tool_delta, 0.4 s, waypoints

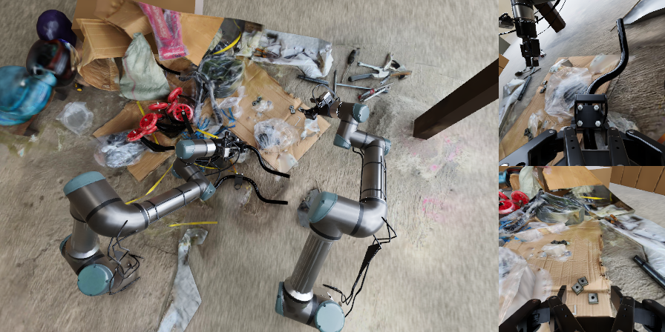R 283 1232 649, -56 68 47, 65 1 76, 70. L -51 1233 441, 69 66 29, -16 53 -83, 39. Camera 1344, 0 96 27, 100 0 0

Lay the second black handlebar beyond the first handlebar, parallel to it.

R500499500500500500501 L498501504501500500461
